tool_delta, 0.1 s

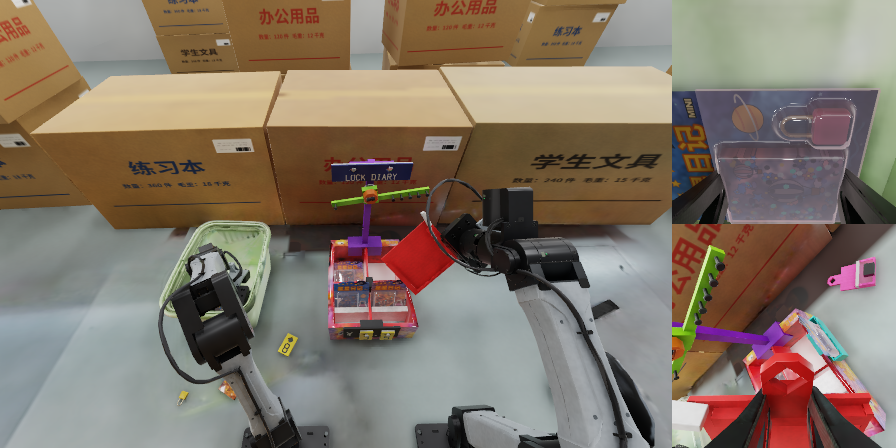R 239 477 397, -11 68 73, 68 58 -44, 26. L -317 796 392, 2 100 -2, 100 -2 -6, 67. Camera 822, -2 73 68, 100 2 0

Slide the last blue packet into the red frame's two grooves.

R500500500500500500488 L498506445500499500490
